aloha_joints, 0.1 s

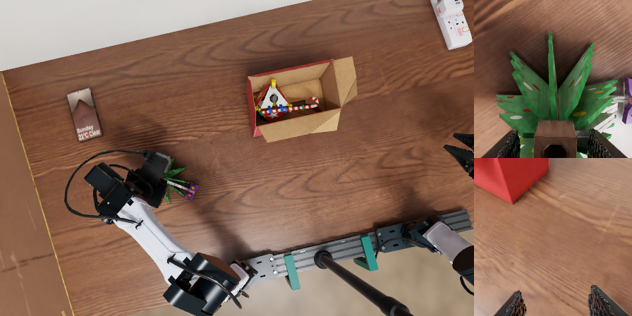R joints -55 73 58 -75 -56 -90, 226 -332 228, 68 45 -58, 56 -83 1, 37. L joints 36 103 80 -62 19 73, 314 422 121, 27 -20 -94, -60 -80 0, 38. Camera 209 220 1043, 12 -3 -99, -23 -97 0
[0.620, 1.804, 1.404, -1.074, 0.334, 1.274, 0.41, -0.959, 1.279, 1.015, -1.316, -0.980, -1.570, 0.40]

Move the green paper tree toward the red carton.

[0.616, 1.799, 1.398, -1.071, 0.337, 1.268, 0.42, -0.959, 1.279, 1.015, -1.316, -0.980, -1.570, 0.40]
